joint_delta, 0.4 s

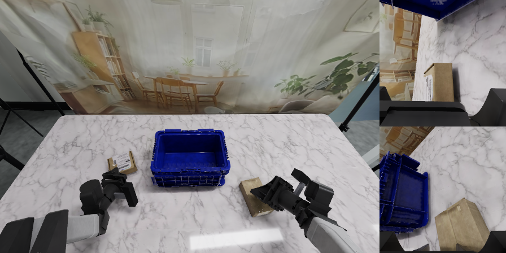R joints -27 92 44 0 -45 15, 355 -257 67, 74 42 -52, -6 -73 -68, 41. L joints 15 109 34 49 25 88, 445 308 33, 90 -19 -39, -42 -14 -90, 46. Camera 102 -10 715, 68 1 -74, 2 -100 0

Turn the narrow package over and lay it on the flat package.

R414400400394475397501 L536390439417523516501
